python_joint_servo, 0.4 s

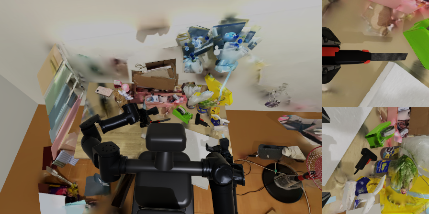R joints 56 -9 -25 -136 -11 24 26, 251 -335 141, 80 20 -57, 24 -97 0, 107. L joints -46 44 -71 -108 29 63 -29, 399 117 86, 9 -34 -94, -96 -29 1, 36. Camera -130 -4 1318, 48 3 -88, 4 -100 -2
right.servo_j([0.976, -0.158, -0.429, -2.369, -0.187, 0.421, 0.460])
right.gripper.move(0.107)
left.servo_j([-0.796, 0.759, -1.248, -1.887, 0.508, 1.101, -0.510])
left.gripper.move(0.036)

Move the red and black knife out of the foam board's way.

left.servo_j([-1.033, 0.544, -1.505, -1.417, 0.269, 0.642, -0.883])
left.gripper.move(0.000)
